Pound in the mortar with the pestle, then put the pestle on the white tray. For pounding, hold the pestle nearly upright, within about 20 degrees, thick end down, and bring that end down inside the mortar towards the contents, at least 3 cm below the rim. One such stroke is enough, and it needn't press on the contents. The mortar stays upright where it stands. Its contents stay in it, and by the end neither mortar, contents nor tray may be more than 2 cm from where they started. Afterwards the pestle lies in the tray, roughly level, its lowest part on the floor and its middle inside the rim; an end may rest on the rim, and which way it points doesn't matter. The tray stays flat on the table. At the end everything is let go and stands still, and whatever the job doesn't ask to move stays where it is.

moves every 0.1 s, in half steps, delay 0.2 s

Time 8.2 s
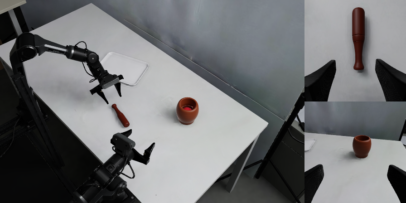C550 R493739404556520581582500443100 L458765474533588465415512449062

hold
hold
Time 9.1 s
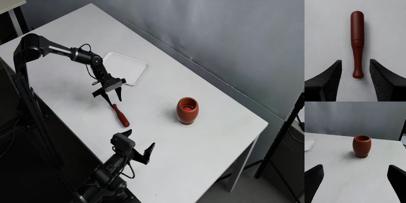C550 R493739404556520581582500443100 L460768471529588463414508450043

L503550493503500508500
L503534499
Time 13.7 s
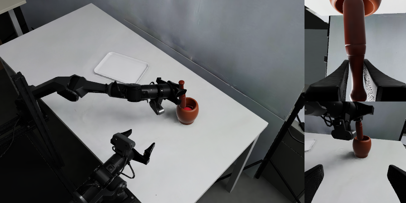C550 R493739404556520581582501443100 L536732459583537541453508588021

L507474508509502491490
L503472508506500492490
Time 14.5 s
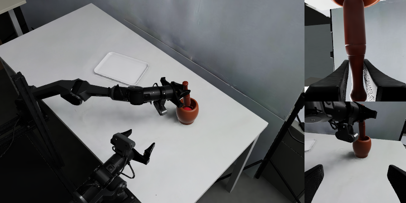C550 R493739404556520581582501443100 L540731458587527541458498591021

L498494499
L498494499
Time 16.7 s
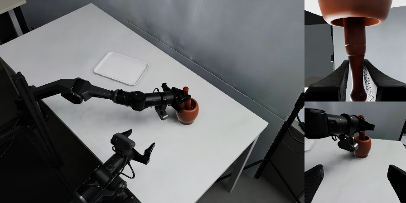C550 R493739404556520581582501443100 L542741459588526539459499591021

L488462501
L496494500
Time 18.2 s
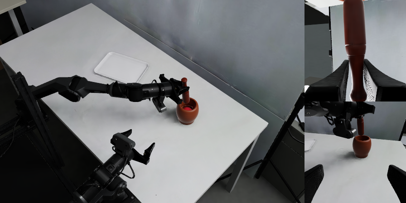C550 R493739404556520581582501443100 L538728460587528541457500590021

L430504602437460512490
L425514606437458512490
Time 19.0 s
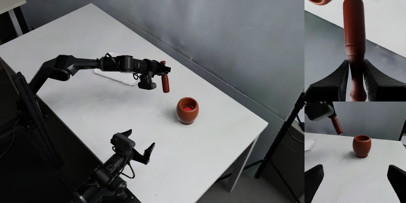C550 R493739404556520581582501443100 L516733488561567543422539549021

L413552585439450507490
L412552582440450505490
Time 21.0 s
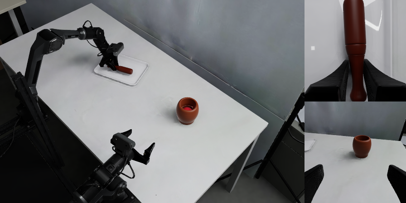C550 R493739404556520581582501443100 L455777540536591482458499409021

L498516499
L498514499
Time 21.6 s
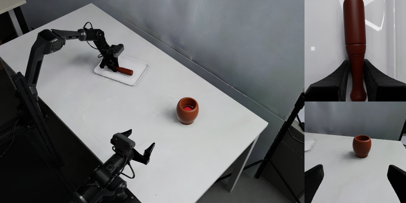C550 R493739404556520581582501443100 L455779540536591482457499410021

L497506501
hold
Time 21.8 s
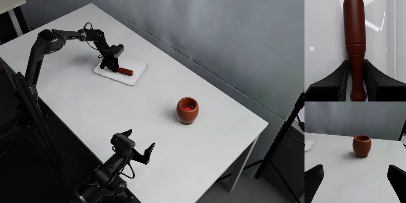C550 R493739404556520581582501443100 L455780539537591481458498409021

hold
hold
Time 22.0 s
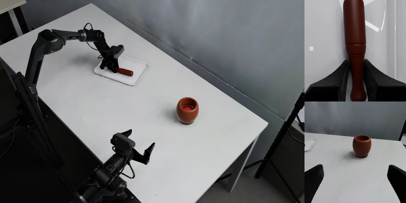C550 R493739404556520581582501443100 L455781539537591481458498409021

L500500500500500500516
L500500500500500500516
L500500500500500500512
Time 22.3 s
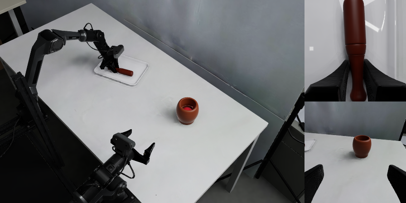C550 R493739404556520581582501443100 L455781539537591481458498409021

hold
hold
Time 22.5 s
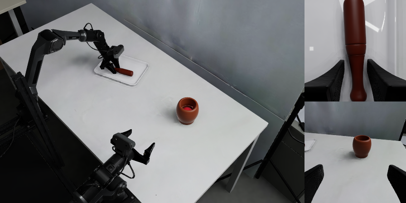C550 R493739404556520581582501443100 L455780539537591481458498409035

hold
L492466503500500500516
L483430508500500500516
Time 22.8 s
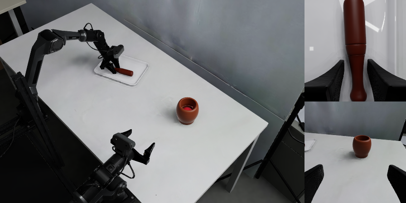C550 R493739404556520581582501443100 L455780539537591481459498409036

L473400514500500500507
L465384517
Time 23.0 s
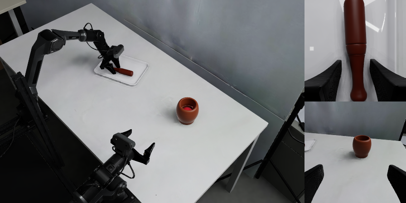C550 R493739404556520581582501443100 L455779539537591481459498409047

L473418511
L482456505
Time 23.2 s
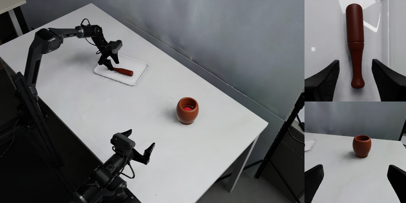C550 R493739404556520581582501443100 L454774540538591481459498409051

L491482500
L495490497
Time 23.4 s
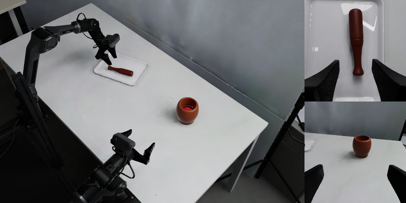C550 R493739404556520581582501443100 L451766542539590481459499409051

L496490500
L497488501
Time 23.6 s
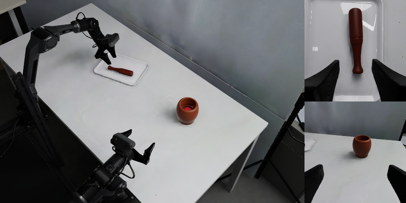C550 R493739404556520581582501443100 L450765542538590481459498409051

L497488501
L500490500
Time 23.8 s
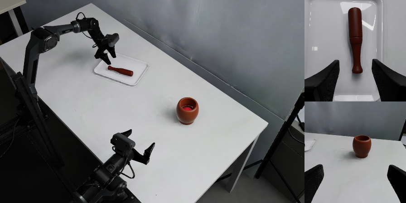C550 R493739404556520581582501443100 L450765542538591481459498409051

L500496500
hold
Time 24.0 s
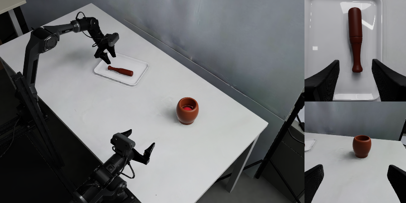C550 R493739404556520581582501443100 L450764542537591481459498409051

hold
hold
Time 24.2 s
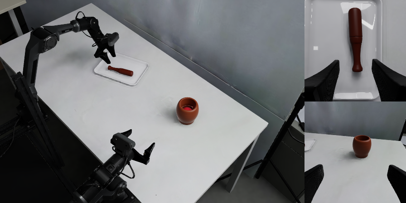C550 R493739404556520581582501443100 L450764542537591481459498409051

hold
hold
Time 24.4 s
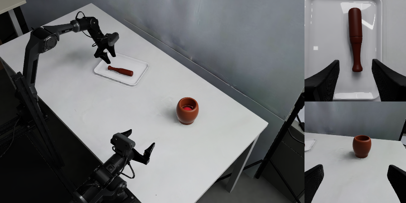C550 R493739404556520581582501443100 L450764542537591481459498409051

hold
hold
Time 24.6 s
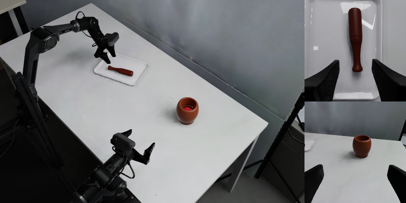C550 R493739404556520581582501443100 L450764542537591481459498409051

hold
hold
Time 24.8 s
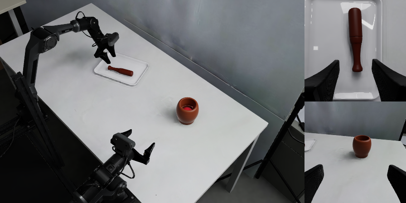C550 R493739404556520581582501443100 L450764542537591481459498409051

hold
hold
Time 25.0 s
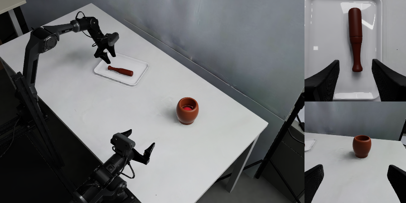C550 R493739404556520581582501443100 L450764542537591481459498409051

hold
hold
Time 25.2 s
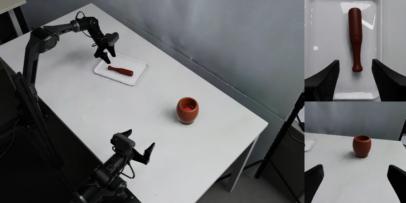C550 R493739404556520581582501443100 L450764542537591481459498409051

done
